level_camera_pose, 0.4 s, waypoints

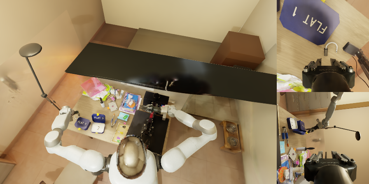R 35 1117 591, -98 4 19, -2 -99 11, 29. L -675 1386 650, -10 92 39, -97 1 -25, 30. Camera 1455, 1 83 56, 100 -1 0
R509779398402504519498401511029 L331847412490592539403501475030

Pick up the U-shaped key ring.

R509779398402504519498401510029 L330861417491592538403500475030
